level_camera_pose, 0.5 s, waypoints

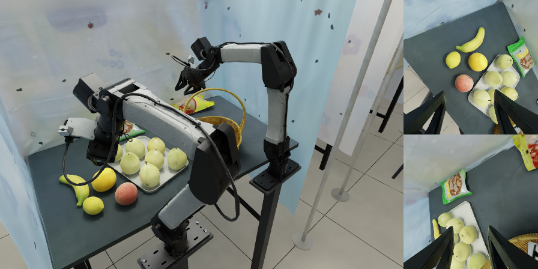R -86 494 1026, -69 70 17, 71 62 35, 45. L -278 458 571, -45 84 30, -3 -35 94, 65. Camera 719, 0 58 82, 100 1 0
R478623506431570517571562535045 L431615393455584530497465594065

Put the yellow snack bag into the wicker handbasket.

R502642542419538545547588510046 L431615393455584530497465594064
